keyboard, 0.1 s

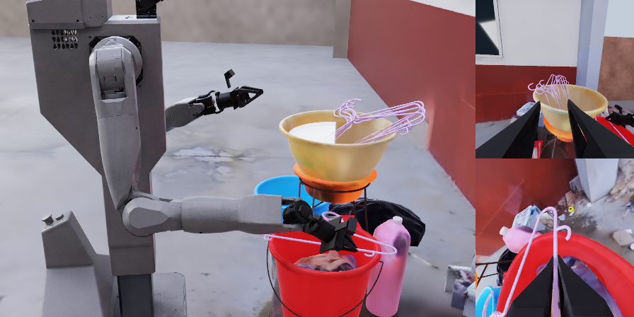R 335 776 1365, 81 57 11, -28 55 -79, 6. L 75 438 1887, 93 -28 -25, -27 -2 -96, 45. Camera 1090, 0 34 94, 100 0 0

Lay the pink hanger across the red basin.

R> d1 f1 x6
